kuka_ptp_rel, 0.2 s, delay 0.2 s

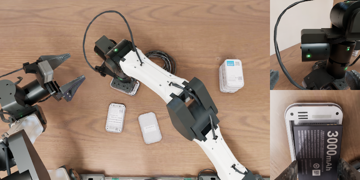R joints 46 141 121 -70 4 -22, 349 78 36, 6 -5 -100, 92 -39 8, 47. L joints 27 88 27 64 82 -5, 323 227 225, 57 -82 0, -82 -57 1, 75. Camera 26 38 890, 33 2 -95, 0 -100 -2

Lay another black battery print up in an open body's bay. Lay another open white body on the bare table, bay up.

R: PTP_REL {A1 0.48, A2 -0.53, A3 -1.09, A4 1.44, A5 0.28, A6 0.28}
R: GRIP(40.3)
L: GRIP(75.6)
